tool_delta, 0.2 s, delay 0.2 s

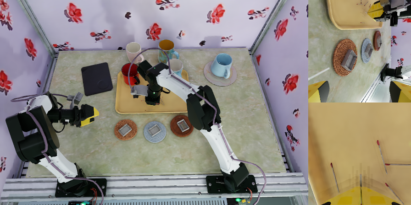R -13 923 543, -14 99 0, 10 1 99, 1. L -255 838 421, 86 47 21, 49 -87 -5, 68. Camera 955, 0 86 51, 100 0 0

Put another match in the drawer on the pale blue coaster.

R507501479496504501499 L500500500500500500499
